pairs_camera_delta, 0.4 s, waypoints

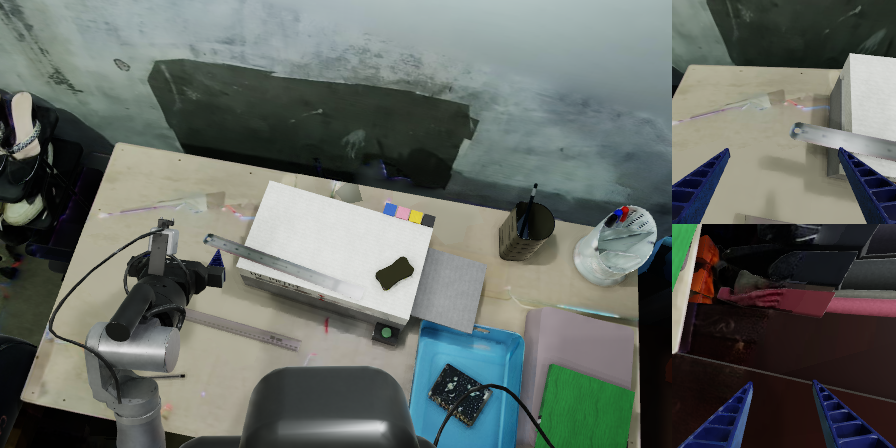R 543 498 931, 89 -9 44, 36 -44 -82, 56. L -275 48 1088, 9 -51 86, 99 12 -3, 103. Camera 1221, 2 -36 -93

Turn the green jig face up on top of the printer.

R: position x=-45 y=+19 z=+24 rotation rx=+0.5 ry=-4.8 rz=-16.1 grip=-8
